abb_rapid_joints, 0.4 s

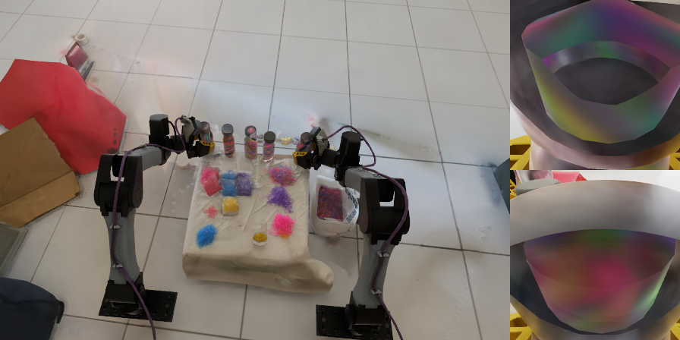R joints 4 129 77 24 -55 -20, 525 -141 85, 45 85 -26, 88 -48 -5, 54. L joints 1 135 87 15 61 27, 546 179 72, 42 -87 -26, -89 -45 4, 50. Camera -87 -27 971, 50 3 -87, 8 -100 1
T_ROB_R: MoveAbsJ [3.6,129.3,77.5,24.1,-55.3,-20.3], vmax, fine, tool0;
T_ROB_R: g_MoveTo 54.2;
T_ROB_L: MoveAbsJ [1.5,135.2,86.8,15.1,61.4,27.5], vmax, fine, tool0;
T_ROB_L: g_MoveTo 50.5;

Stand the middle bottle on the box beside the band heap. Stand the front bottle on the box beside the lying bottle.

T_ROB_R: MoveAbsJ [4.1,130.9,78.8,29.6,-56.3,-20.5], vmax, fine, tool0;
T_ROB_R: g_MoveTo 49.2;
T_ROB_L: MoveAbsJ [0.9,134.7,87.3,18.7,63.5,27.8], vmax, fine, tool0;
T_ROB_L: g_MoveTo 46.4;
